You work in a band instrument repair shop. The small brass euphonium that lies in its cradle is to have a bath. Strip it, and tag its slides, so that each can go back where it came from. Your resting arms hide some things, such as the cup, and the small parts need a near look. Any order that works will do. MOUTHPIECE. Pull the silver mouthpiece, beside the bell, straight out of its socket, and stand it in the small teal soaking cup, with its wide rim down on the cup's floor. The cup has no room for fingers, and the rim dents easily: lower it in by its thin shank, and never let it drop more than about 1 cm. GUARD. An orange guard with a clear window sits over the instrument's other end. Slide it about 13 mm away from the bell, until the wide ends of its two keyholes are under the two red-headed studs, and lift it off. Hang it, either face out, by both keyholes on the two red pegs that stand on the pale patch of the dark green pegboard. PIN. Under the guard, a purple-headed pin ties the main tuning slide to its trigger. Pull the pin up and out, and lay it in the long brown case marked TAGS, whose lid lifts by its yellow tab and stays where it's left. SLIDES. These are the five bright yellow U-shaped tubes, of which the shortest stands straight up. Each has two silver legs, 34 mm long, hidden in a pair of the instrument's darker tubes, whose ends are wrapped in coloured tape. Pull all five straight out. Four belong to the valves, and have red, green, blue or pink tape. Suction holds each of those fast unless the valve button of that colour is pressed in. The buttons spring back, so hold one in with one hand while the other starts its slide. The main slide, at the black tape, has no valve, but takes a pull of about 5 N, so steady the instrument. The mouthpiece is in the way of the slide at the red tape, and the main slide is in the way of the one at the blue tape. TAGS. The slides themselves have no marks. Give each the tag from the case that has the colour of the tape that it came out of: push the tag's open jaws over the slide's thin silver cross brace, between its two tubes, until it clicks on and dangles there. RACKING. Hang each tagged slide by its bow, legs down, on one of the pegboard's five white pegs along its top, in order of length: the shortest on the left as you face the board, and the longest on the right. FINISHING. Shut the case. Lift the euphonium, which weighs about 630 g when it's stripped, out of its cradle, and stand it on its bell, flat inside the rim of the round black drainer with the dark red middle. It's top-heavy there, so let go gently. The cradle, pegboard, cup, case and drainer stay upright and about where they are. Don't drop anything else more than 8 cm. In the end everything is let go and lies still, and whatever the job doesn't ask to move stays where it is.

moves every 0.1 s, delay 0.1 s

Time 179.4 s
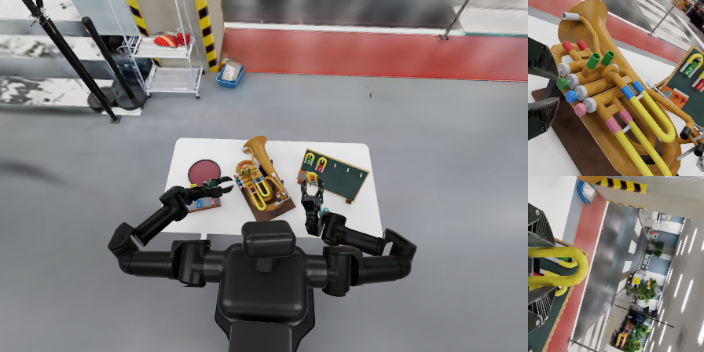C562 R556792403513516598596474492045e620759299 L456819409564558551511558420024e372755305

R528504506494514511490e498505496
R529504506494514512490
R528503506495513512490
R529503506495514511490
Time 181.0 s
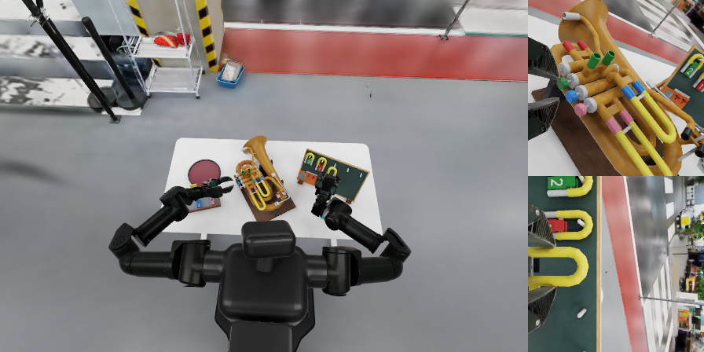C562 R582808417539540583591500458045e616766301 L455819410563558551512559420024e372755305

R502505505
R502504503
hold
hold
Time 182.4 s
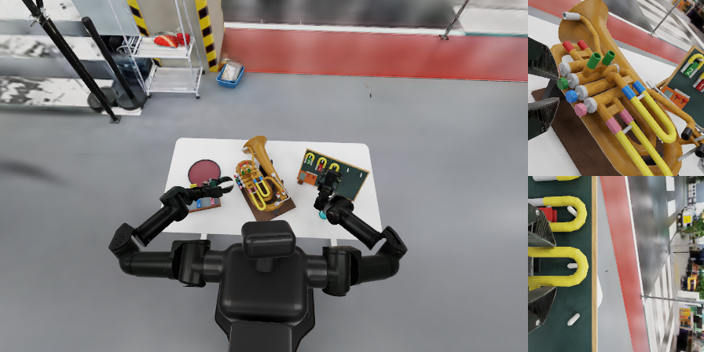C562 R587812424539540583590500457045e614768304 L455819410563558551512559420024e372755305

R501503503
R501505503
R502506503
R501504502
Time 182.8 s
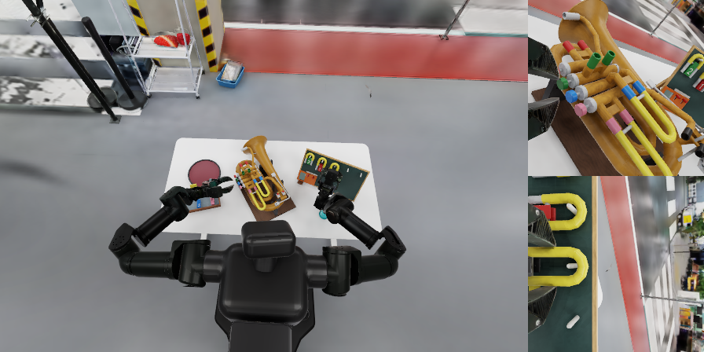C562 R588813426539540583590500457045e613768305 L455819410563558551512559420024e372755305

hold
hold
hold
hold
R499500500500500500514
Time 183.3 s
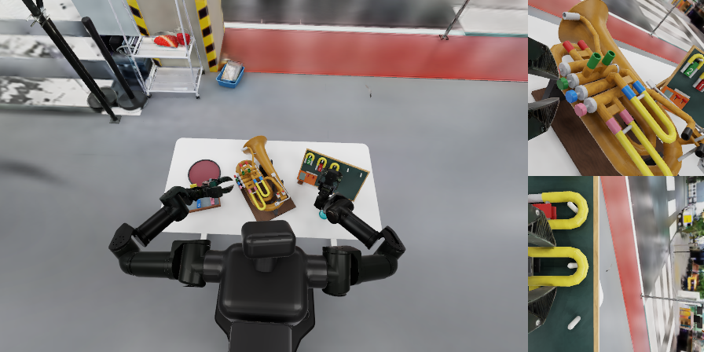C562 R588814426539540583590500457045e613769305 L455819410563558551512559420024e372755305

R500500500500500500511
R500500500500500500508
hold
hold
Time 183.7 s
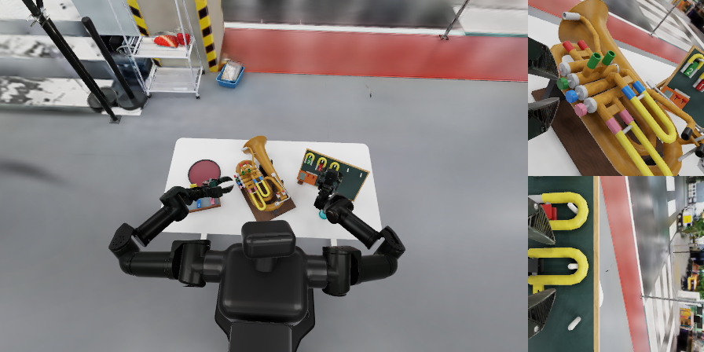C562 R588814426539540583590500457054e613769305 L455819410563558551512559420024e372755305

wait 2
R495495487
R489490475
R485478470
R486467470
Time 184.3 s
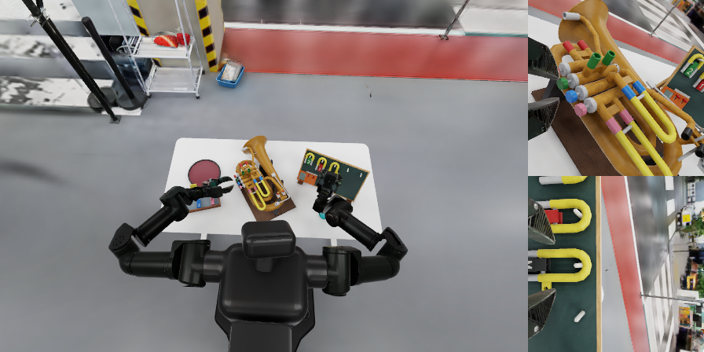C562 R585811420540540582590500457054e615767303 L455819410563558551512559420024e372755305

R485455474500498501500
R484451476499497501500
R477463483498491501500e510483495
R469478489496486503500e508485495
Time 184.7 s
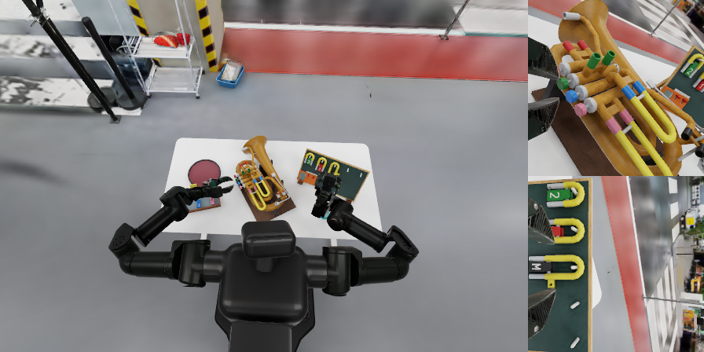C562 R578794409536543583592500460054e620759300 L455819410563558551512559420024e372755305

R478491492496490502500
R477495495497489502500
R468501495494485503500
R466500495493483503500
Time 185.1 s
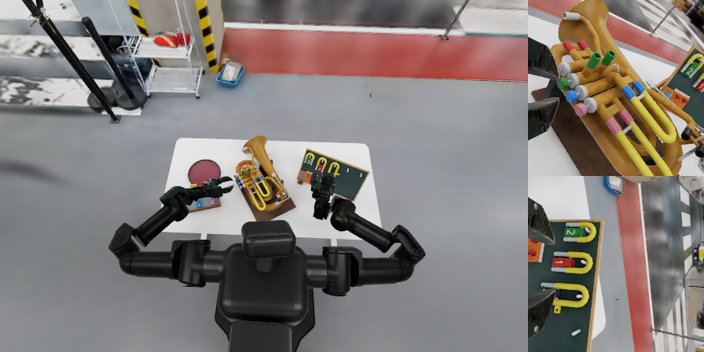C562 R566792406518550585598503478054e622754299 L455819410563558551512559420024e372755305

R466498496494483504500
R467499495494483504500
R466500495494483504500
R482498499497491502500
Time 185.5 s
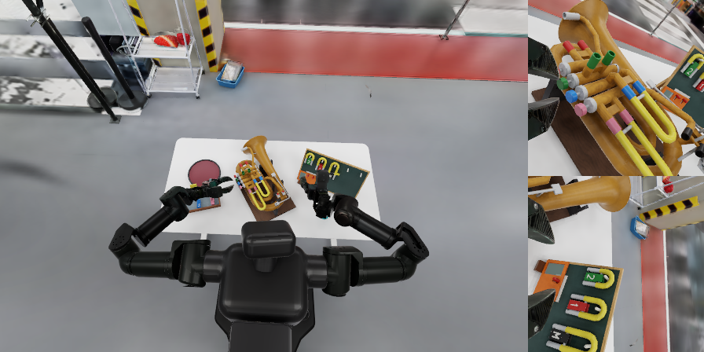C562 R550793404492559580600508504054e623751301 L455819410563558551512559420024e372755305

R481498499496492500500
R470502495493488500500
R473499498495490501500
R473500497494492499500
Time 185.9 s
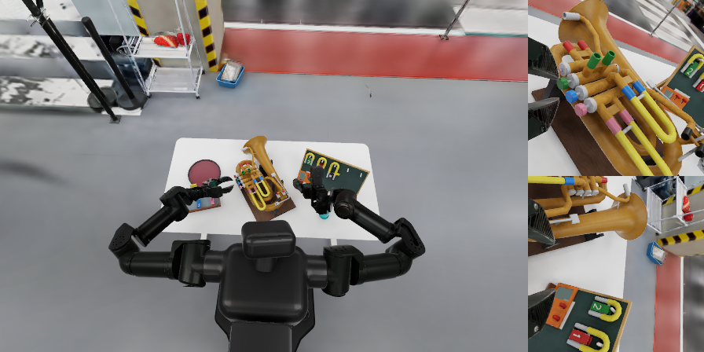C562 R540793403480565573598510518054e621753307 L455819410563558551512559420024e372755305

R467502495492491497500
R464499496493490498500
R465499497492492496500
R465501496491493494500e465508542
